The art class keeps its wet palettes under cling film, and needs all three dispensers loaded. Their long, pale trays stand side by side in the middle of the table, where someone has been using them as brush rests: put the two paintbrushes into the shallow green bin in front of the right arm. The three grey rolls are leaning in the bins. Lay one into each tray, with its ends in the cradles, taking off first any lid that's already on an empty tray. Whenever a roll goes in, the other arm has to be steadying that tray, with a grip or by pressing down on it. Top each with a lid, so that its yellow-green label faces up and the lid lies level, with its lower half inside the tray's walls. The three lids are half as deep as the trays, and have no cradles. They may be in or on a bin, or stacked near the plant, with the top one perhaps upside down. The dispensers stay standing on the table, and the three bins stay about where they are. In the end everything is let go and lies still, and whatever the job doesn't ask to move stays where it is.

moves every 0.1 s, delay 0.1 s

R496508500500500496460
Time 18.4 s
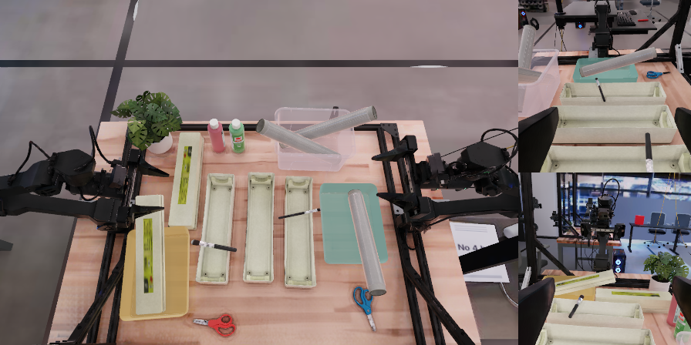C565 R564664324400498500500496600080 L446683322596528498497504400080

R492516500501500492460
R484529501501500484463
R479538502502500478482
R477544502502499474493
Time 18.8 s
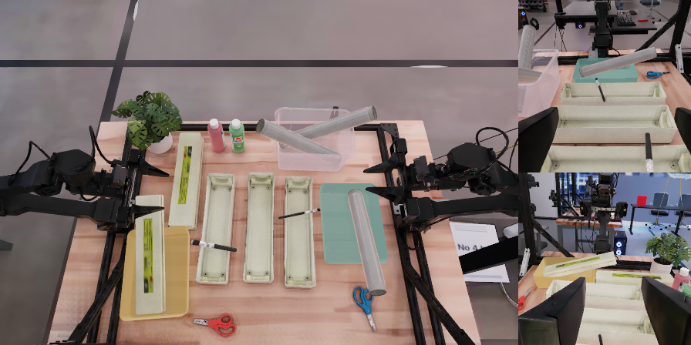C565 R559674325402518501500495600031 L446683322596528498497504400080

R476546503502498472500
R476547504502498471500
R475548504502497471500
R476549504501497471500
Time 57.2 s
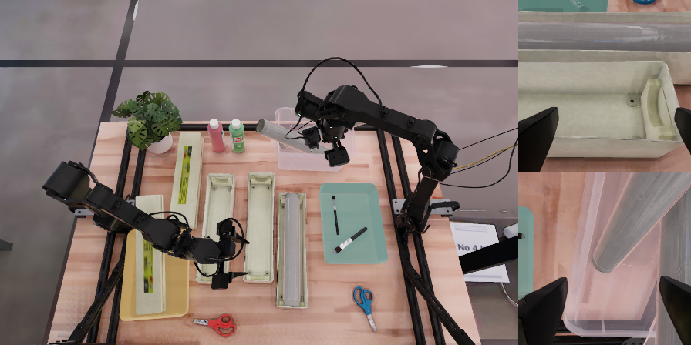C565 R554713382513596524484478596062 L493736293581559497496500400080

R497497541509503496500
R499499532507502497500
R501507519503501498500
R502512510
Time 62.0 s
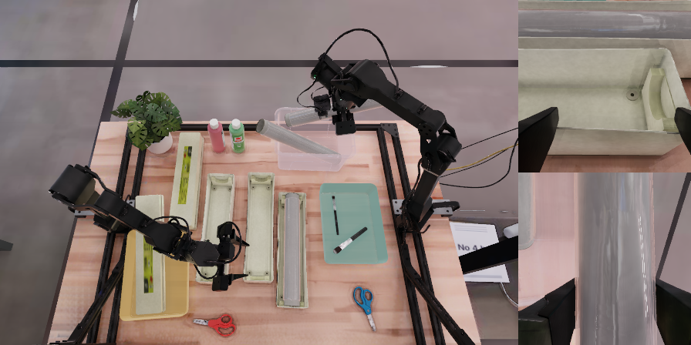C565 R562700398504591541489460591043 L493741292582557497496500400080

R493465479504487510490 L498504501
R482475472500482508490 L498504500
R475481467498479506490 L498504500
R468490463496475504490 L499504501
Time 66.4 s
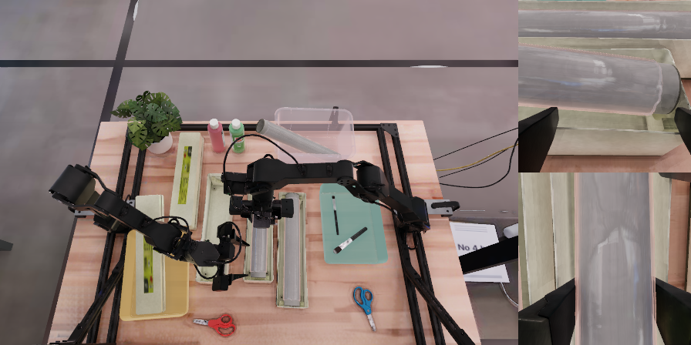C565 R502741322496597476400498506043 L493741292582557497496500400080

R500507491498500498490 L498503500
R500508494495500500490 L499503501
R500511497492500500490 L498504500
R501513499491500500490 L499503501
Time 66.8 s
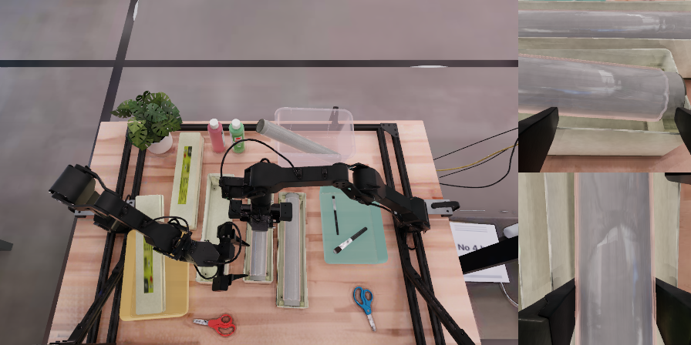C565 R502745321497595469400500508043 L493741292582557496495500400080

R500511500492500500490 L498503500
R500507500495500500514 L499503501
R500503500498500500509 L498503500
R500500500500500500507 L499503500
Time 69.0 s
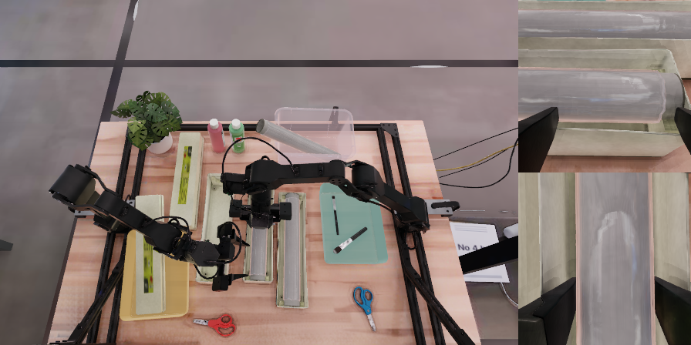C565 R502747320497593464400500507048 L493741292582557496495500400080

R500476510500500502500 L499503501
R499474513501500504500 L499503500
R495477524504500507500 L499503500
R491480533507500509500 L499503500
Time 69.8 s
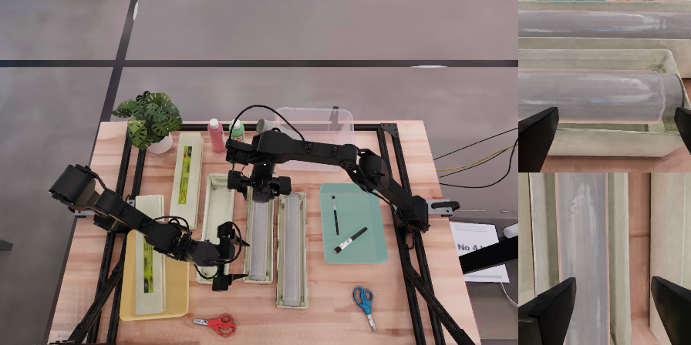C565 R497732341480595477402481507051 L493741292582557496495500400080

R496509509503500502500 L499502500
R498512503 L499503501
R501513500 L498503500
R502509500 L499503500
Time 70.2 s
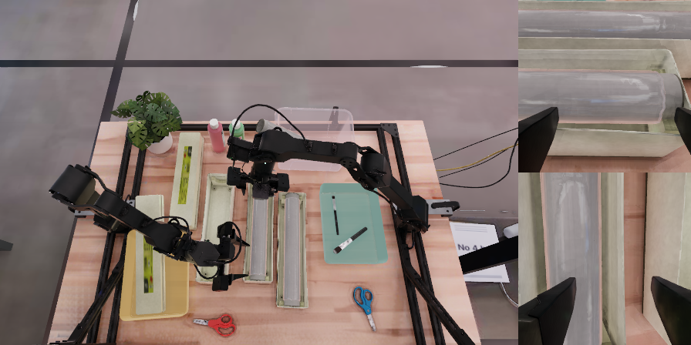C565 R496737343478595479402479506051 L493741292582557496495500400080

R501506501 L498503500
R501507500 L499502501
R501505500 L499503501
R501504500 L499503500
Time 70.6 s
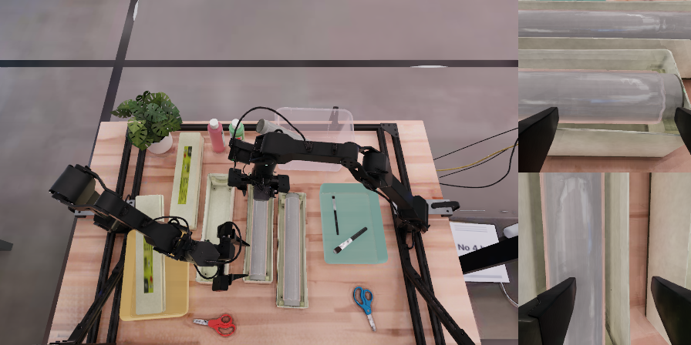C565 R497738343477595479403478506051 L493741292582557496495500400080

R501503500 L499502500
R501503500 L499502501
R501503500 L498503500
R501503500 L499503500
R501503500 L499503500
R501503500 L499502501
R501504500 L498503500
R501503500 L499503500
R501504500 L499503501
R500503500 L499503501
R501503500 L498502500
R501495500 L498495500
R501486500 L498486500
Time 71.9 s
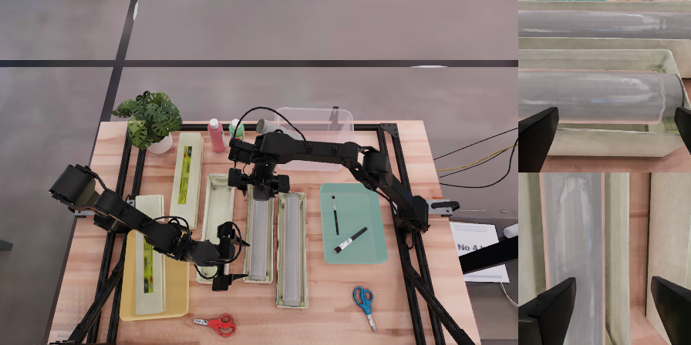C565 R497737343477595479403478506051 L492741292582558497495501400080

R503483501498505501500 L499481501498497500500
R504484503496510502500 L501480501496495499500
R512481505492518502512 L501484502492489497500
R519476507489523503512 L500487504488484496500
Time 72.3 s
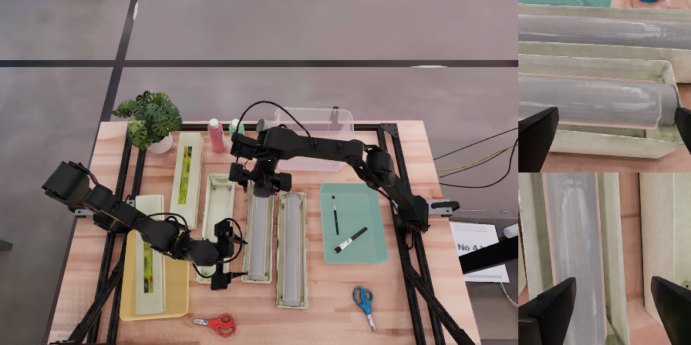C565 R500729344472593477406478525058 L492735293581558501506494400080

R527473512487526503508 L500488505484479494483
R531473516487527503500 L500487507481476493483
R534475520487527502500 L500487508480475492490
R535478524487527502500 L500488509480475492500
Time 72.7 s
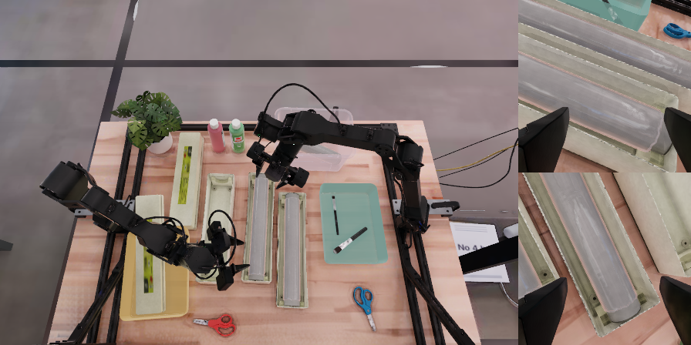C565 R511719349460588474420481557063 L492731295583553514533473410064

R535483529487527502500 L499488510481476491500
R534486531487527502500 L499487511481477491500
R532490535487527502500 L499487513481477490500
R531493537486527501500 L499486513482477490500
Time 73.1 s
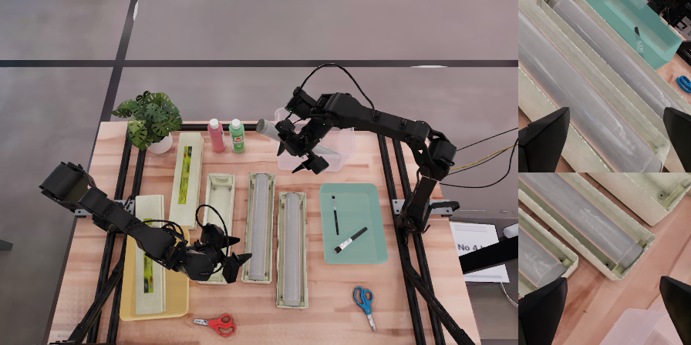C565 R525713362449583476448492585063 L492727299582549530555448435064

R530497539487526502500 L498485515482476489500
R530498541487526502500 L499484517482476489500
R526501538489523502500 L498484519482476489500
R522502535490520502500 L498482521483476488500
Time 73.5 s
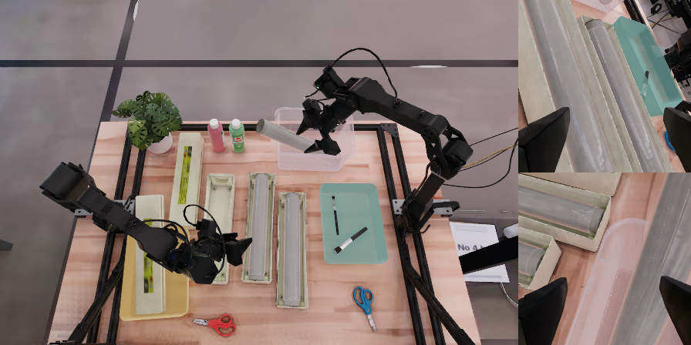C565 R536713378439578483482508598063 L492721306576546546562428470064

R516503527493514502500 L497482523484477488500
R512504521494511502500 L497481524484478488500
R502508510497506501500 L497483521487481490500
R494510502 L497485519489483491500
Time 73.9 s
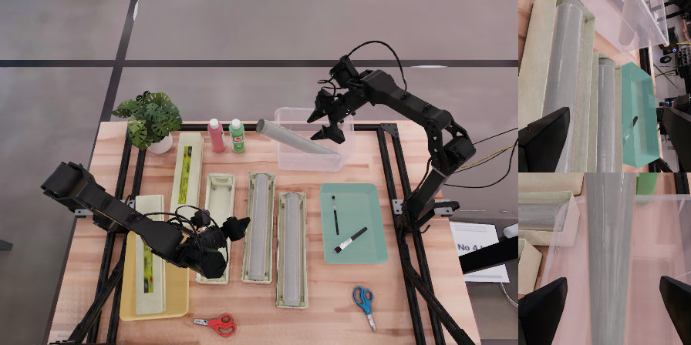C565 R540715386435575487498515599063 L491713317565547560553416508064

R494507498 L498489514492488493500
R499503500 L499492509494492494500
L500496504497496497500
L501497501
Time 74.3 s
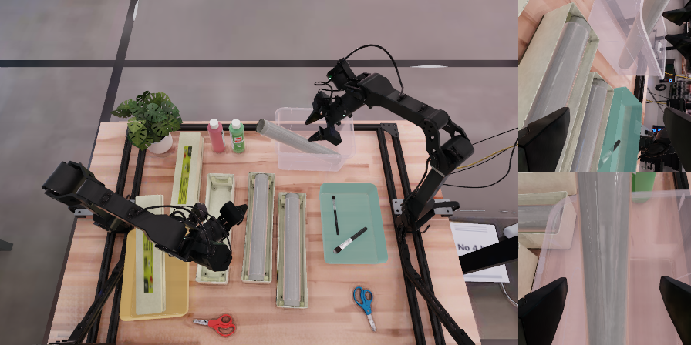C565 R539716386435575487498515599063 L491711320561547564547414519064

L501498499
L501498500
L500497500
L500498500
L501498500
hold
L500498499
L500498499
L501498500
L501498500
L500497500
R495505498 L500498500
R490510496500499501500
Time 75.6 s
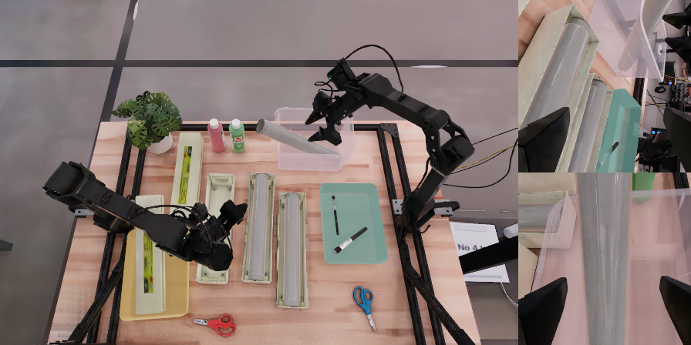C565 R539717386435575487498515599063 L491711320561547564547414519064

R487515494499498501500 L501498500
R486517495500499502500 L501498500
R485516496
R486514497 L500498499
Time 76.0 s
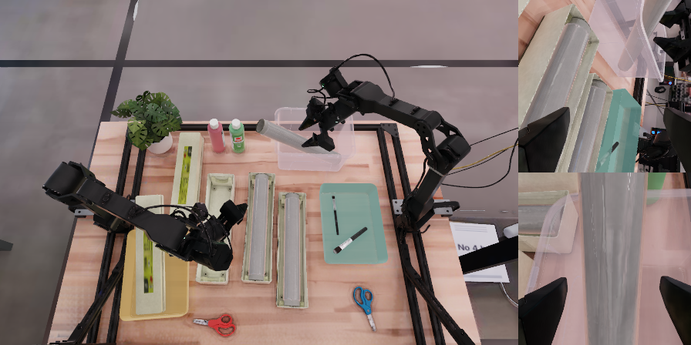C565 R533724383433573486496515599063 L491711320561547564547414519064

R488512498 L500498499
R490512497
R494506499499500500460
R499503500500500500460
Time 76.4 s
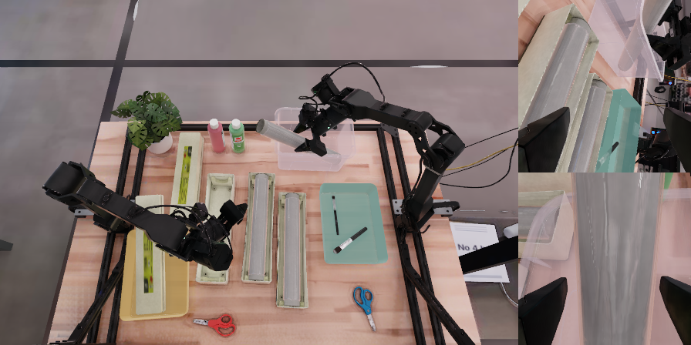C565 R529727382434573486496515599051 L491711320561547564547414519064

R500500500500500500460
R500499500500500500460
R499499501500500500460
R500500500500500500460
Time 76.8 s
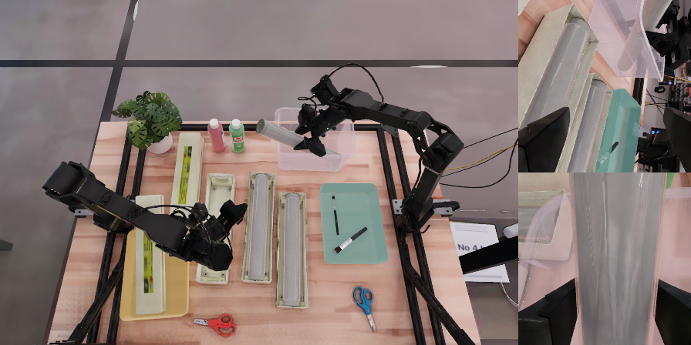C565 R529727382434573486496516599043 L491711320561547564547414519064

hold
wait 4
R498490500
R496481500
R494470502
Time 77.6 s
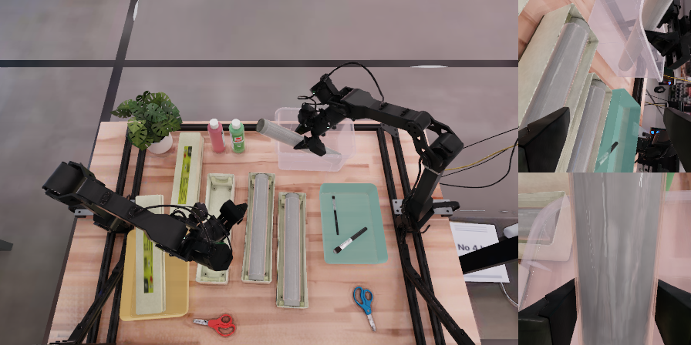C565 R529724383434574486496516599043 L491711320561547564547414519064

R494464503
R493453507499502498490
R492446510498503497490
R493447506495506497490
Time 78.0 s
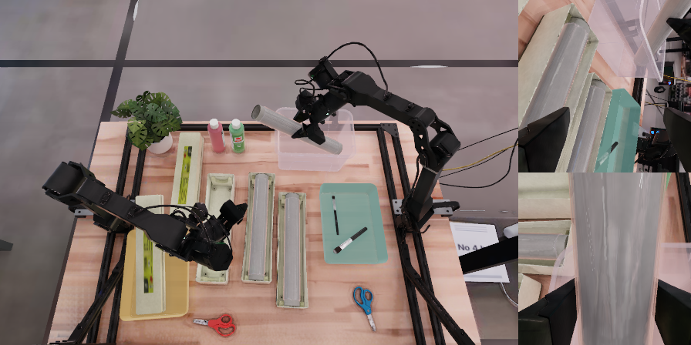C565 R526707385435575486498517599043 L491711320561547564547414519064

R494452499493508497490
R491464489490510497490
R487472482489511497490
R479484476486514499490
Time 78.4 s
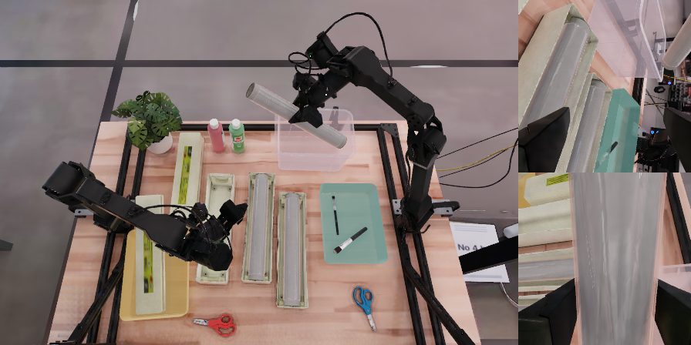C565 R522691382437576485512529595043 L491711320561547564547414519064

R473491471483517500490
R467502467480518502490
R466508467479518503490
R466516467479517504490
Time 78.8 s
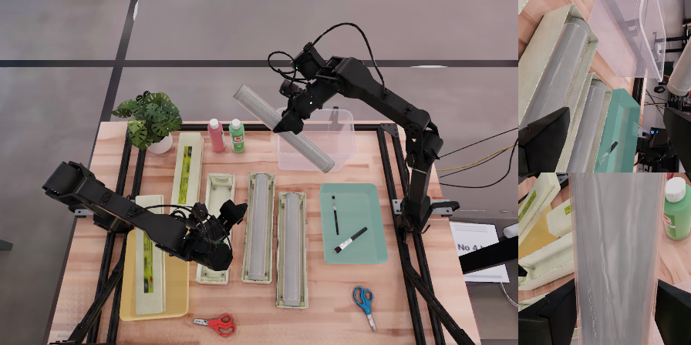C565 R508693368431570481535555576043 L491711320561547564547414519064

R468520465478516504490
R471525465477515504490
R474528464476514504490
R478530464476512504490
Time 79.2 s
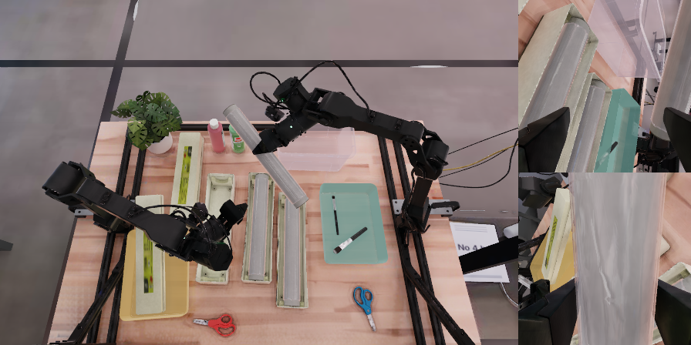C565 R498702355425562477545574550043 L491711320561547564547414519064

R482530465476511504490
R486528471480509504490
R489525475483507503490
R492519482491504502490
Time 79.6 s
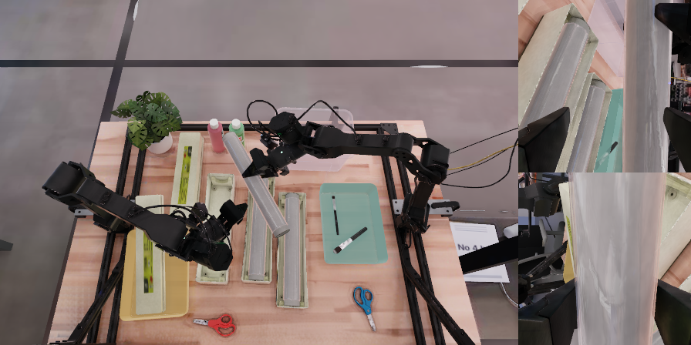C565 R492714343419551471546586521043 L491711320561547564547414519064

R493515486497502501490
R496506493
R498501498
hold
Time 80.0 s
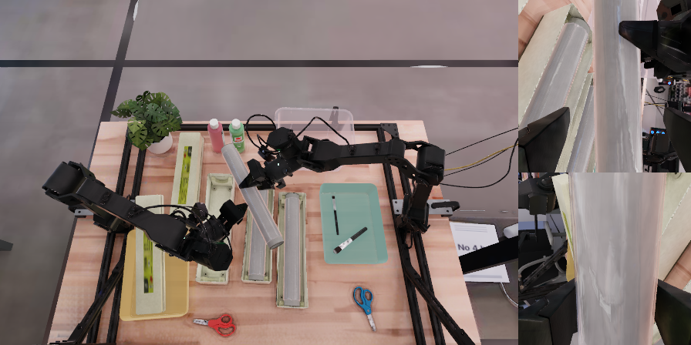C565 R490718339418550472546587518043 L491711320561547564547414519064

hold
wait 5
L505501506
L510504512500499499500
L514507517
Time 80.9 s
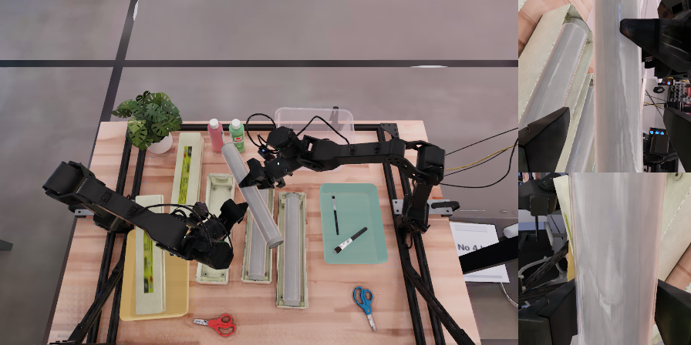C565 R490717339418550472546587518043 L493711322561546564546413519064

L516509518499499500500
L515509517
L514509514
L512509512
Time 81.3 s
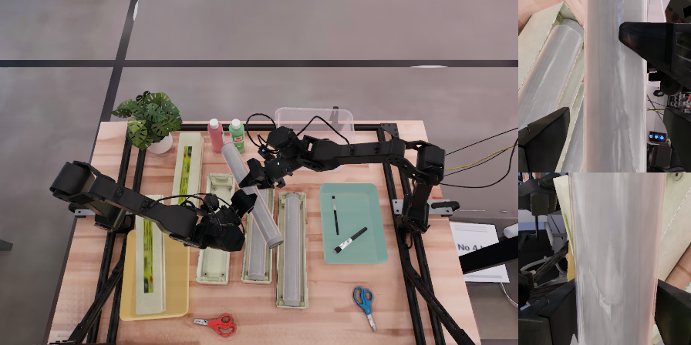C565 R490717339418550472546587518043 L498715329560547564545413521064

L510508510
L505505505501500500460
L502502501501500500460
L501500500500500500460
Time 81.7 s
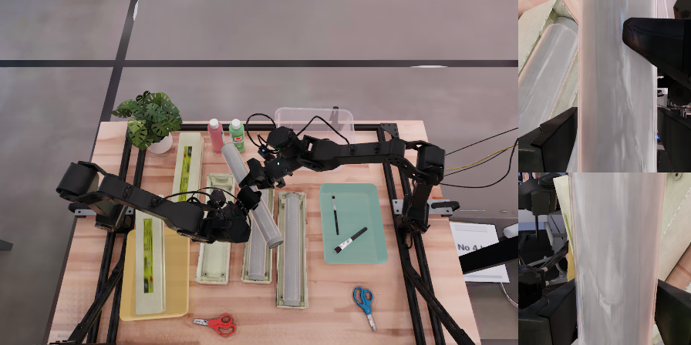C565 R490717339418550472546587518043 L501717332560547565545413520045

L501500500500500500460
L500500500500500500460
L500500499500500500460
L500501500500500500460
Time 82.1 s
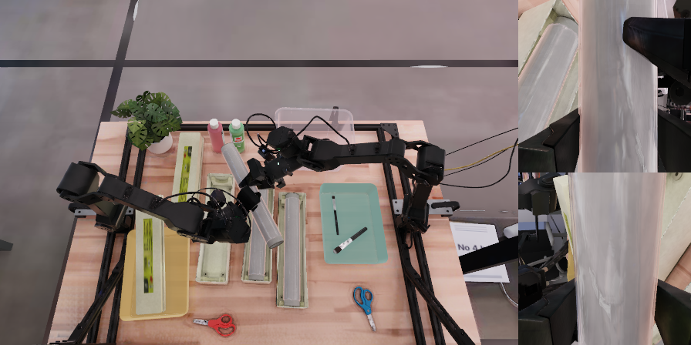C565 R490717339418550472546587518043 L501717332560547565545413521044

hold
hold
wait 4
R500501499500500500521
R500500500500500500521
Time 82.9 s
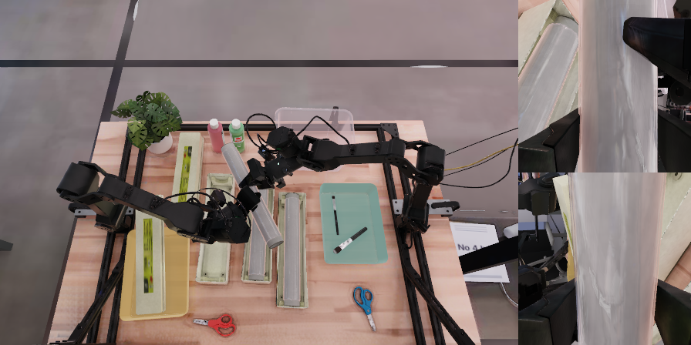C565 R490717339418550472546587518044 L501717332560547565545413520044

R500500500500500500518
hold
hold
hold
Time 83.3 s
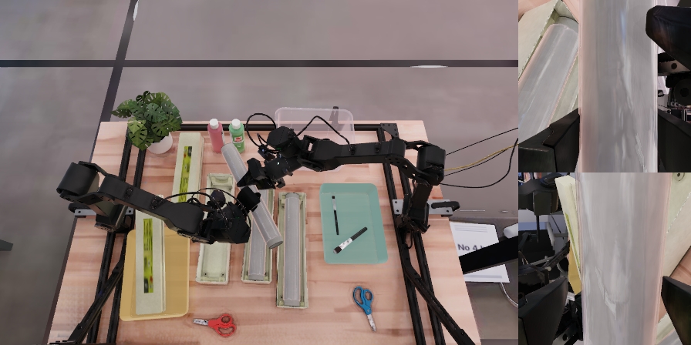C565 R490717339418549472546587518062 L501717332560547565546413520044

hold
R509496503
R518492505
R522489508501499500500 L496503498
R522489508503498501500 L491505496500501501490
R515492507511497501500 L487507492499503504490
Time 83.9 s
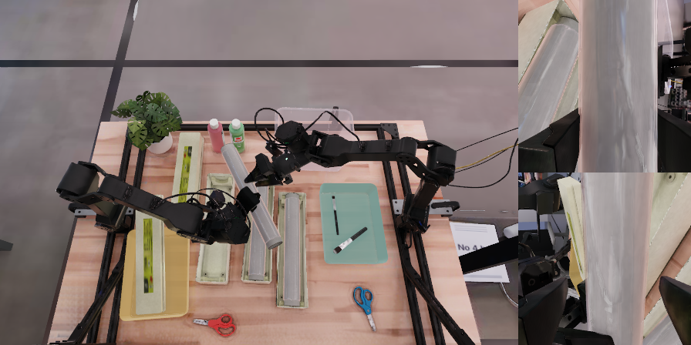C565 R497713342418549471545587520062 L499719331561547564546414520044

R509495506518496502500 L486506488498505506490
R504498505525494500500 L483507484497507509490
R502500507529493498500 L480507481496508512490
R499501506530490496500 L477507479495509515490
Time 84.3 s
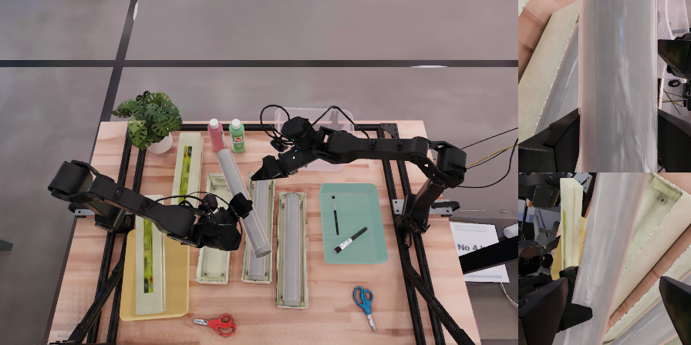C565 R500712344420557481542576549062 L492721325559557557558421519044

R497503507530489495500 L475507476495511517490
R492507507529488495500 L474507477495510518490
R488509506529487495500 L475506479495509519490
R481515506528486497518 L476505482495508520490
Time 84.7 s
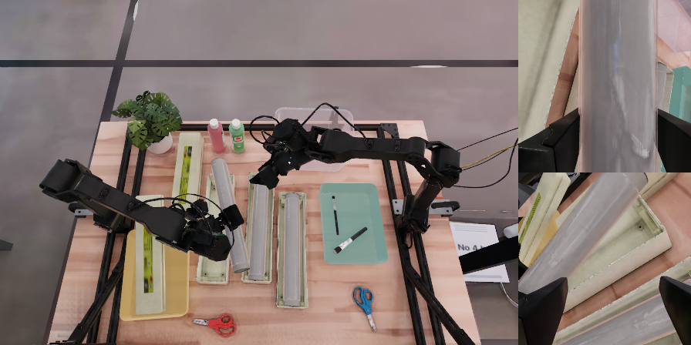C565 R497714347426567493534547582062 L482724316549574545578439515044

R475520505528485499518 L478504484495508521490
R468528504526485502511 L480504486496508521490
R463533502524486504500 L482504488496508521490
R467533501518489506500 L485504490496508521490
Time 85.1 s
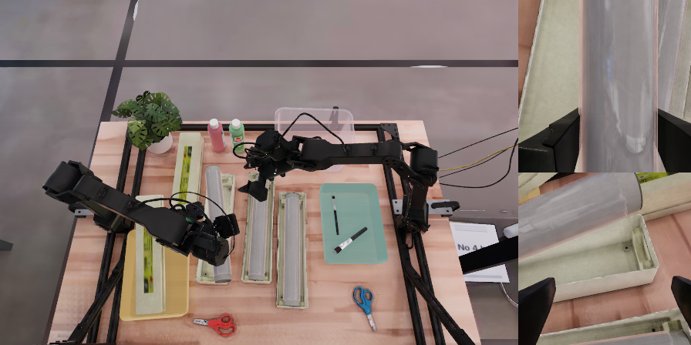C565 R483727349425566502512511599079 L473725309527590535594468509044

R473531499514491507500 L488503492495509521490
R485525499508495505500 L492502495495508518490
R494522499503498502500 L494503497495508514490
R499514500 L495504499495507511490
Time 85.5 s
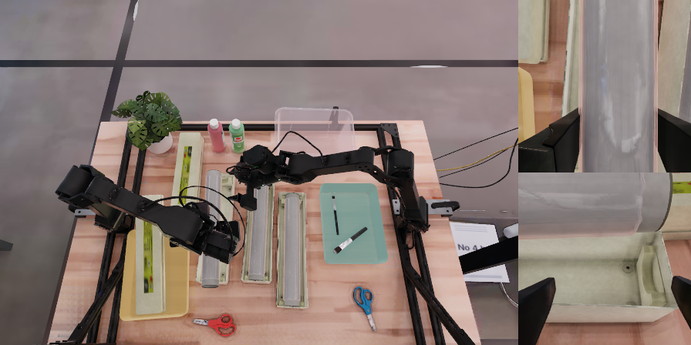C565 R478736348421561502505502600079 L470726307510596527599489501044

R499510500 L495504501495506509490
R500507500 L497505502496504507490
R501506500 L498507504498503505490
R502507499 L499509505499502503490
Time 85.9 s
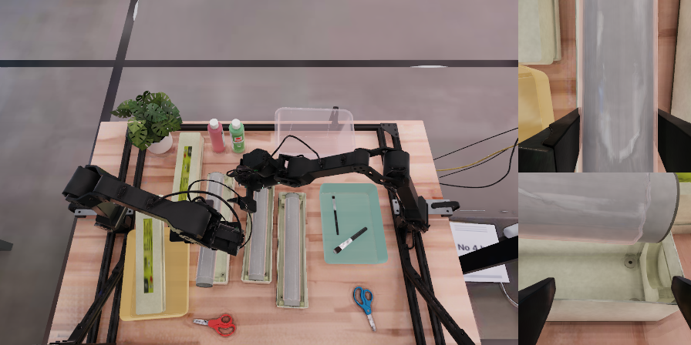C565 R478740348421561502505502600079 L468728308501598521600500495044

R502507500 L499511507
R502504501 L499508505
R502503500 L499503502
R502503500
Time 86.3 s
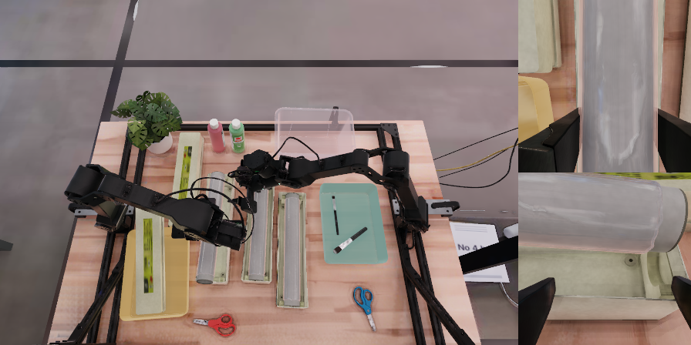C565 R478740348420560503505502600079 L468731310500598521600501495044

R501502500
R501503500
R501503500
R501502501
R501502500
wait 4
L503504500
L506507501498500500490
L505510503
L503512503
L501516505
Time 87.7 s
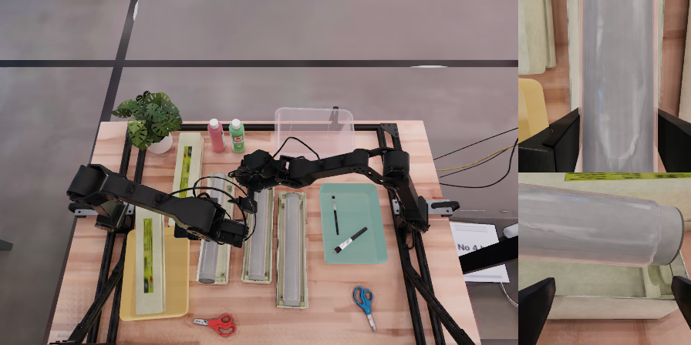C565 R478740348420560502505503600079 L469735311501598519600500495044

L501519506
L501518506
L501514505
L501511506502500500490
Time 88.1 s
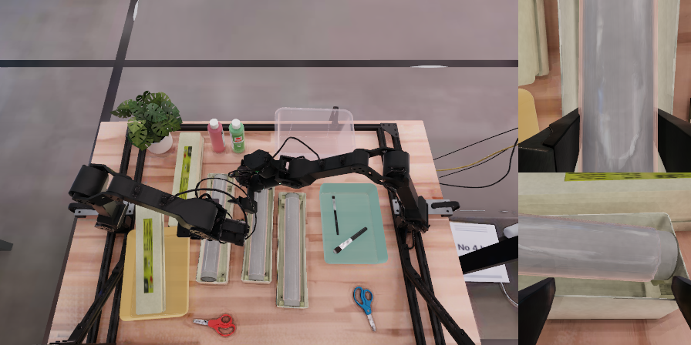C565 R478740348420560502505503600079 L469741313501598518600500495044

L501508508
L500507506504499500490
L500507502504499500490
L500508501505499500490
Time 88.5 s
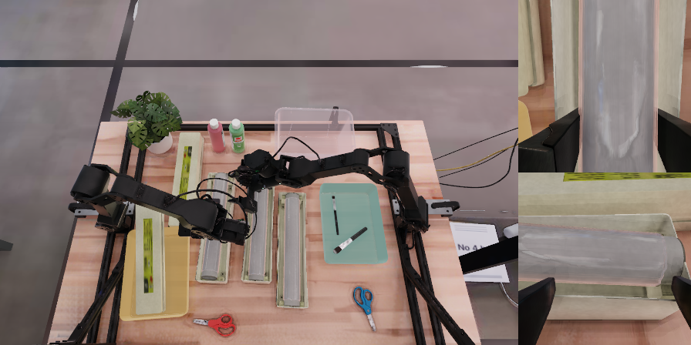C565 R478740348420560503505503600079 L469744314501597523600500494044

L501508501504500500490
L500510500505500500490
L500511501507499500490
L500511500507499500490
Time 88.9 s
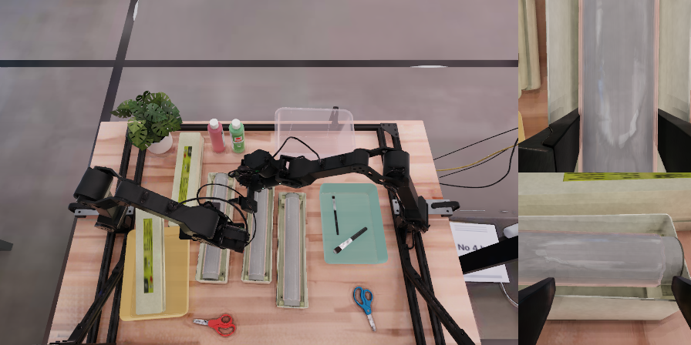C565 R478740348420560503505503600079 L469747314501596530600500494044

L500510500505500500490
L500504500
L499499499499500501490
L499500499498499501514
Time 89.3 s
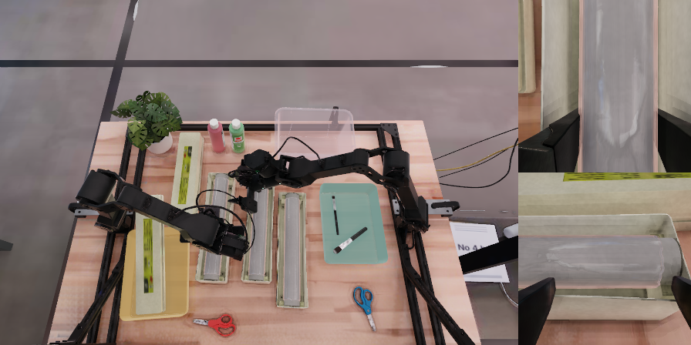C565 R478740348420560503505503600079 L470748315502594534600500494044

L499501500499499501509
L500501500500500500507
hold
hold
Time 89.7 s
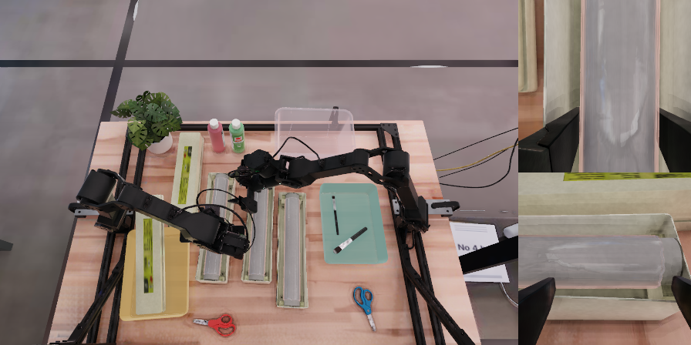C565 R478740348420560503505503600079 L469748315502594533600500495047

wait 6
L500490496
L499481493
L500473490
L498470490
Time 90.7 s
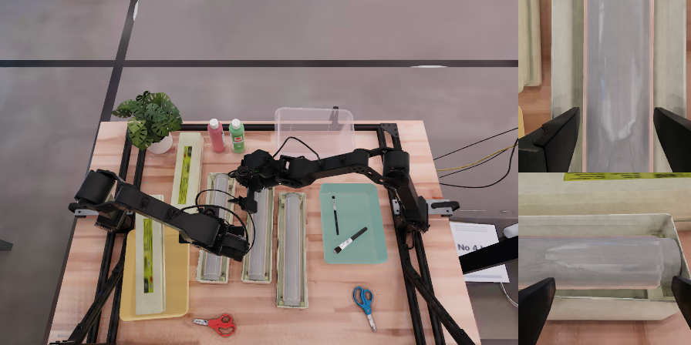C565 R478740348420560503505503600079 L470742312502594533600500494051

R499492500 L485474489496499500530
R497484500 L473481490493498501529
R498476499 L454484488490497503519
R500472497501501501500 L443482486488497503500
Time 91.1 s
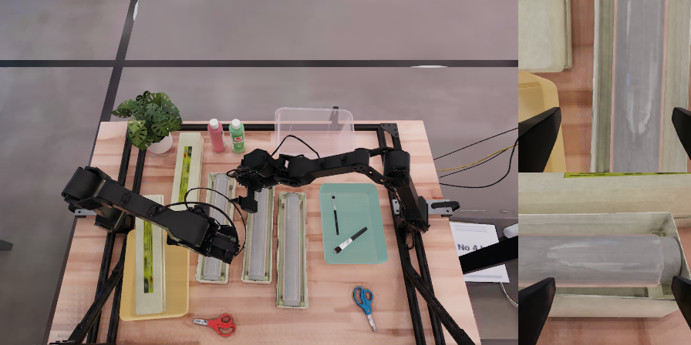C565 R479738348422562502505503600079 L460733308500597526600501497079

R508473488499505496500 L434484486487497503500
R515476481497509492500 L434487487488496501500
R525475470496512489500 L439492490490497500500
R532473462497514487500 L446494493491497499500
